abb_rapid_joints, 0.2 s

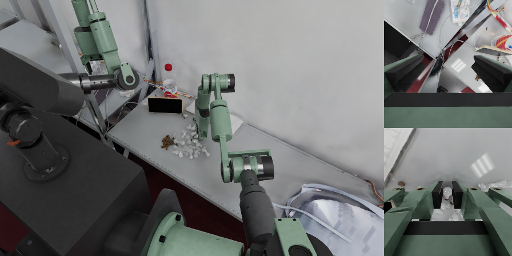R joints 160 -111 -94 -36 7 95 79, 506 44 25, 8 9 -99, -66 -74 -12, 16. L joints 9 107 -134 -101 81 143 18, 407 459 240, 0 0 -100, 66 -75 0, 75. Camera -109 -328 953, 52 35 -78, 56 -83 0
T_ROB_R: MoveAbsJ [160.2,-110.8,-94.2,-36.1,7.2,94.7,78.7], vmax, fine, tool0;
T_ROB_R: g_MoveTo 16.0;
T_ROB_L: MoveAbsJ [9.2,107.2,-134.1,-100.9,80.6,143.4,17.9], vmax, fine, tool0;
T_ROB_L: g_MoveTo 75.4;

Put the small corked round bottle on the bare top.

T_ROB_R: MoveAbsJ [160.4,-110.7,-94.2,-37.9,7.2,96.5,78.8], vmax, fine, tool0;
T_ROB_R: g_MoveTo 12.7;
